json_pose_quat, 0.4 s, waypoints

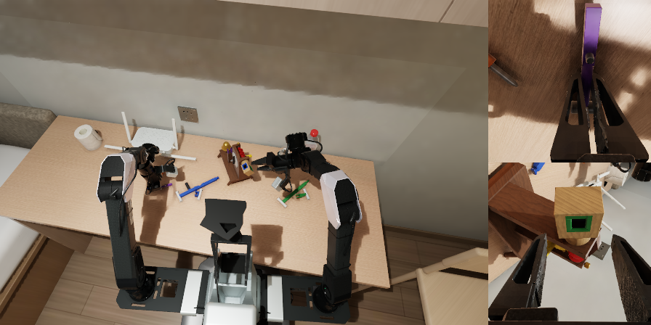R 398 -63 180, 10 88 -47, -16 48 86, 49. L 370 351 13, 2 -6 -100, -94 -34 0, 7. Camera -130 -29 989, 56 2 -83, 5 -100 2
{"right": {"position": [0.398, -0.063, 0.180], "rotation": [0.083, -0.045, 0.855, 0.509], "gripper": 0.049}, "left": {"position": [0.370, 0.351, 0.013], "rotation": [0.018, 0.818, -0.574, 0.025], "gripper": 0.007}}

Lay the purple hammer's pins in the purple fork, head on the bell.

{"right": {"position": [0.397, -0.063, 0.180], "rotation": [0.081, -0.048, 0.853, 0.513], "gripper": 0.050}, "left": {"position": [0.391, 0.332, 0.053], "rotation": [0.019, 0.796, -0.597, 0.094], "gripper": 0.000}}
